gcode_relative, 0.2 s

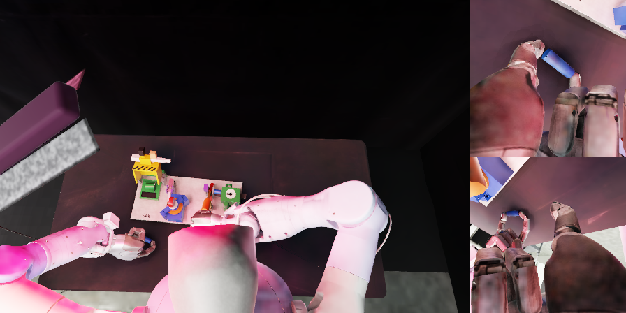R 290 95 120, 26 43 -86, -6 -89 -46, 66, tips -60 -51 201, -57 -130 203, -28 -74 101, -8 -76 93, 11 -84 84. L 300 284 19, 57 -30 -77, -48 -88 -1, 55, tips -54 63 197, -53 131 198, -28 79 96, -7 80 91, 12 87 82. Camera 74 -35 1201, 41 -1 -91, -3 -100 0

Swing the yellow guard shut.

T1 G91 G1 X0.0 Y0.0 Z0.0 A0.0 B0.0 C0.0 S69.5
T2 G91 G1 X-1.6 Y0.8 Z-1.5 A-0.1 B0.1 C-0.1 S47.0
T2 M100 (thumb) 1.1 2.4 -0.3
T2 M100 (index) 1.5 -3.7 -0.3
